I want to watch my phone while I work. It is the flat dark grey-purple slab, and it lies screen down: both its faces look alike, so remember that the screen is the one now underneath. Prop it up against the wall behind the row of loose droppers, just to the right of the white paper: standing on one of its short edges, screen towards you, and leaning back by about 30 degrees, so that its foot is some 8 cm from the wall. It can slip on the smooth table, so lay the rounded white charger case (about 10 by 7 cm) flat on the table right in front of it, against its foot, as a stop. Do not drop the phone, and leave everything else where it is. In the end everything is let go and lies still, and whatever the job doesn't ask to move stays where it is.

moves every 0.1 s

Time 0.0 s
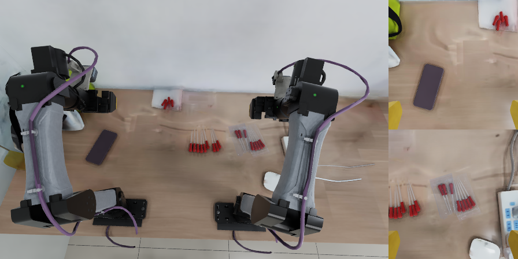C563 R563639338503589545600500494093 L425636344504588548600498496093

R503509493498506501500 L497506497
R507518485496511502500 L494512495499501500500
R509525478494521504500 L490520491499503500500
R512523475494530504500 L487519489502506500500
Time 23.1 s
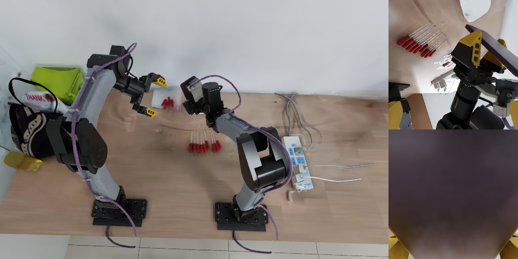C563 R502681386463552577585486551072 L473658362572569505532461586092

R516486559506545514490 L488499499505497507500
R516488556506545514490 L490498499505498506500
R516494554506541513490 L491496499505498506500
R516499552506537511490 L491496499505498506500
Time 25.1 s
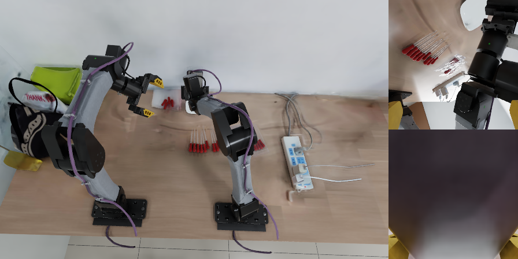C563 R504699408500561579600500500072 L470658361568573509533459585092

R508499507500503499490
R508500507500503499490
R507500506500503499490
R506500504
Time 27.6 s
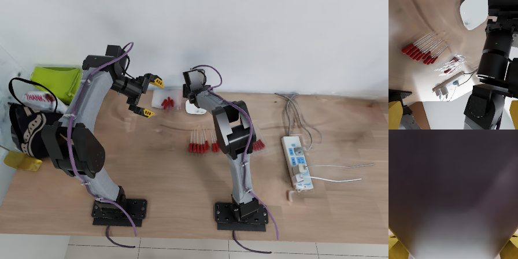C563 R507700407505570571600497496072 L470657361568573509533459585092

R497504496497498502490
R497503497498498502522
R498502498499499501522
R499501499499499501518
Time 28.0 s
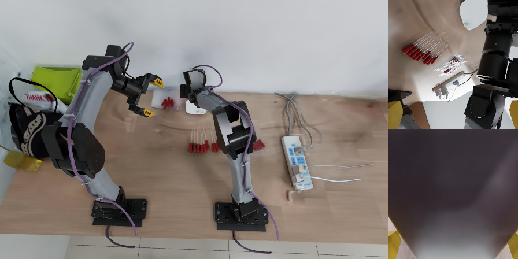C563 R506700407503571570600499497092 L470657361568573509533459585092

R499502498
R500502498
R500502498
R501496489
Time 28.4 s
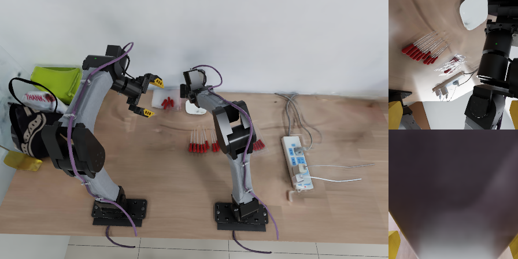C563 R506700407502571570600500498092 L470657361568573509533459585092

R501490480
R501480466
R501465455
R498454454
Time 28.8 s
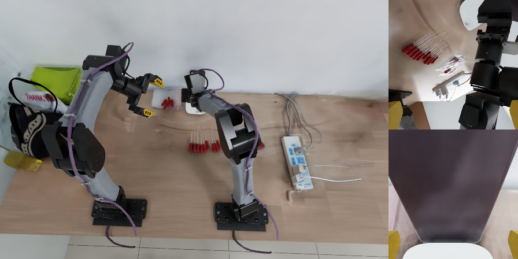C563 R507698399502573568600500497092 L470658361568573509533459585092

R496454455
R500466461
R505481464499502496500
R508493473498503496500
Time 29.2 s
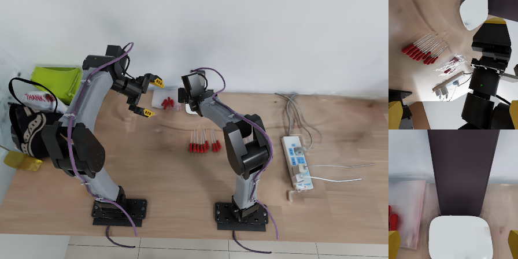C563 R505686390499571571600503499092 L470658361568573509533459585092

R508498481498503495500
R507499486499502496500
R506498489499502496500
R505497489500501496500
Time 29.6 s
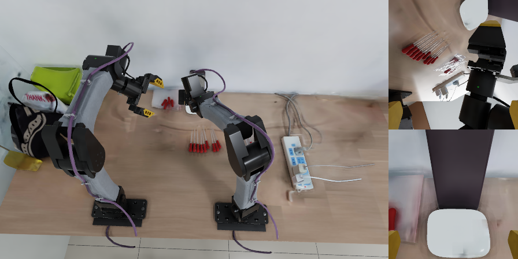C563 R505686388500572569600502498092 L470658361568573509533459585092

R505496490500501496500
R504496491500501497500
R503495495
R502498498
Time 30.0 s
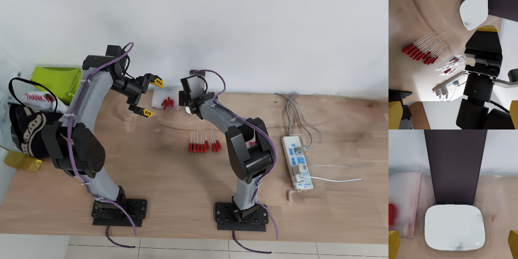C563 R506685386502572570600500497092 L470658361568573509533459585092

R502501499
R500502499
hold
hold
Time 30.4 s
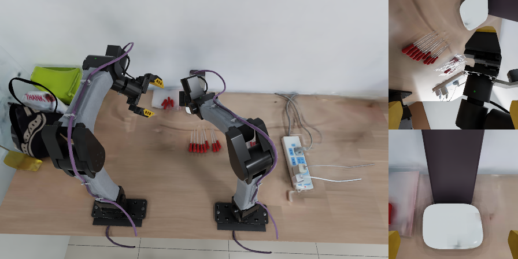C563 R506685385503572569600499497092 L470658361568573509533459585092

hold
hold
hold
hold
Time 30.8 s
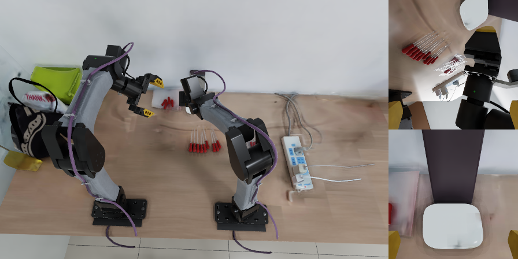C563 R506685385503572569600499497092 L470658361568573509533459585092

hold
hold
hold
hold
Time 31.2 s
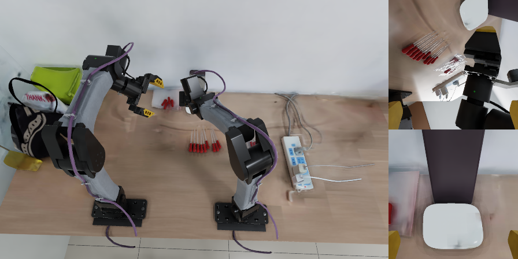C563 R506685385503572569600499497092 L470658361568573509533459585092

hold
hold
hold
hold
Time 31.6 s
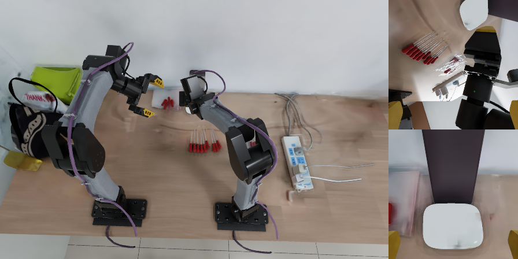C563 R506685385503572569600499497092 L470658361568573509533459585092

done
